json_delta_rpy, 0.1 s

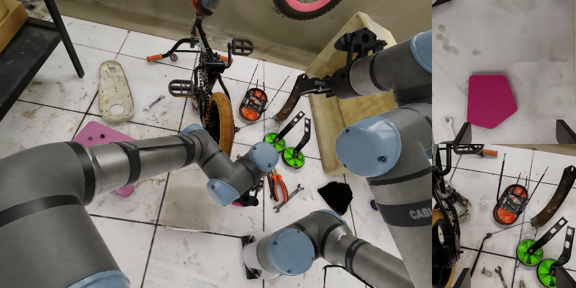R 381 -391 444, 50 -1 -86, -1 -100 1, 88. L 230 -246 80, 4 -4 -100, 27 96 -3, 88. Camera -3 2 850, 47 -21 -86, -10 -98 19

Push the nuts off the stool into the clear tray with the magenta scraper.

{"left": {"position": {"x": 0.4, "y": -1.6, "z": -0.7}, "rotation": {"roll": 0.1, "pitch": -0.3, "yaw": -0.5}}}
